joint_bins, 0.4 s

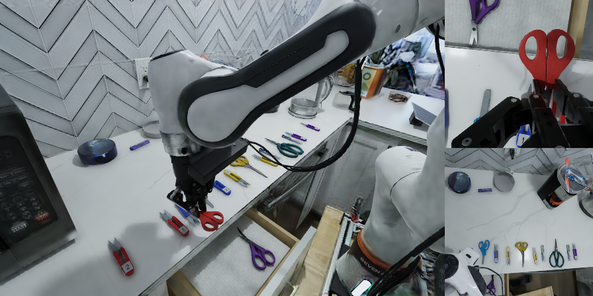R joints 24 -7 5 -130 5 116 29, 390 243 74, -19 -2 -98, 4 100 -3, 21. Camera 152 512 478, 48 -70 -53, -81 -59 5

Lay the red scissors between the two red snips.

132 156 131 152 122 138 145 1
